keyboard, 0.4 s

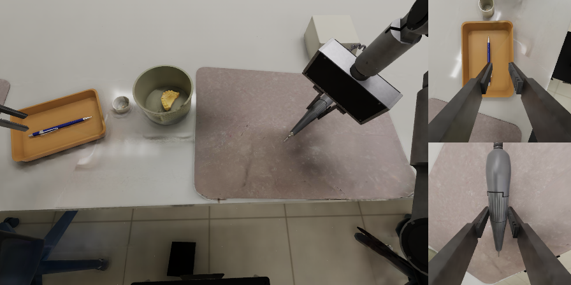R 259 497 312, -2 99 15, 68 13 -72, 29. L -406 440 246, 37 92 15, 36 1 -93, 26. Camera 555, 1 91 41, 100 -1 0

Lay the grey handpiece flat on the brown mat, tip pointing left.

R> a6 w19 i3 e20 j3 x12
